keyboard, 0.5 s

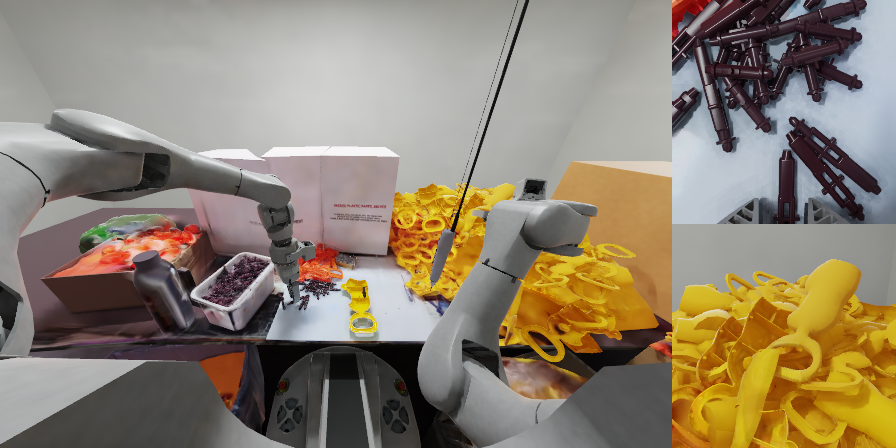R 518 265 557, 45 34 82, 88 0 -48, 119. L -148 551 489, 3 100 3, 57 0 -82, 22. Base. Camera 573, 0 46 89, 100 0 0

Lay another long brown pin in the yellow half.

L> d3 f1 w3
